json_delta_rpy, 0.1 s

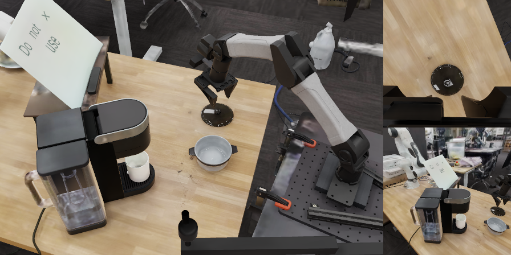R 477 -151 87, 20 -7 -98, -30 -95 0, 73. Camera 79 785 1050, 33 -59 -74, -87 -48 0

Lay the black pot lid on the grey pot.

{"arm": {"position": {"x": 2.4, "y": -1.2, "z": -7.0}, "grip": 0.57}}
